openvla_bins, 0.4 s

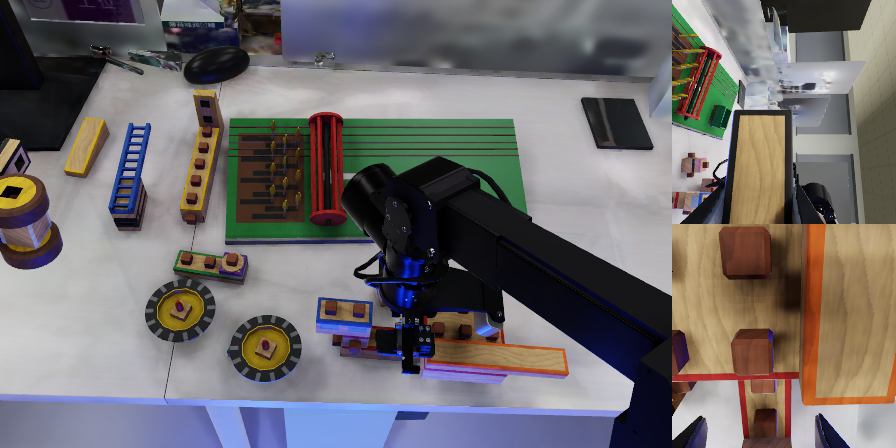R 75 120 692, 0 58 82, -7 81 -58, 51. L -319 -33 541, 73 -51 46, 12 -58 -81, 31. Camera 701, 4 -57 -82

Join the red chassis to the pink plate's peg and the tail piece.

129 140 146 128 128 128 150 128 128 128 128 128 128 0
